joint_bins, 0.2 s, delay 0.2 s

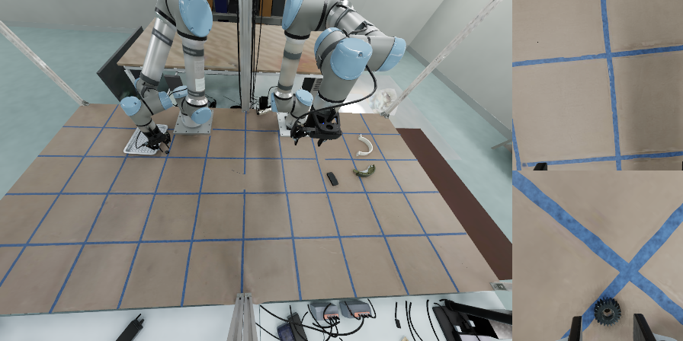R joints 41 -104 150 -136 -90 -90, 275 -490 45, -1 0 -100, 65 -76 -1, 38. L joints -91 -90 -88 -93 92 4, 487 246 355, -2 4 -100, -9 -100 -4, 88. Camera 866 9 805, -50 7 -86, 3 100 6

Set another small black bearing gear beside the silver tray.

123 128 128 128 128 129 110 128 128 128 128 128 128 255
